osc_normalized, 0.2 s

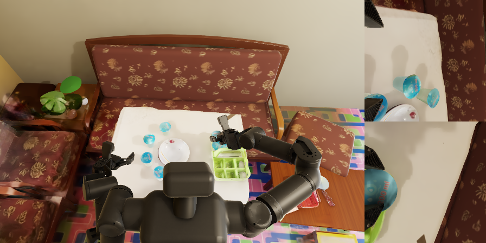R 525 -182 78, 52 25 -82, 43 -90 0, 57. L 375 328 150, 78 -23 -58, -26 -96 3, 108. Camera -140 2 1232, 55 2 -84, 4 -100 0

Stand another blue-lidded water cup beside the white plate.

[0.003, 0.005, 0.050, 0.000, 0.000, 0.000, 0.22, 0.000, 0.000, 0.000, 0.000, 0.000, 0.000, -1.00]
